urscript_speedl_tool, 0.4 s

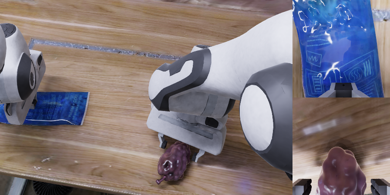R 86 845 426, -21 86 -47, 90 -2 -43, 76. L -326 854 582, 0 100 -1, 16 1 99, 0. Camera 884, 0 82 58, 100 0 0

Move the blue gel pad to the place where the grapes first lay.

speedl(in_tool([0.000, -0.001, 0.001, 0.00, 0.00, -0.01]), a=5) # right
rq_move(0) # right
speedl(in_tool([0.000, 0.000, 0.000, 0.00, 0.00, 0.00]), a=5) # left
rq_move(255) # left
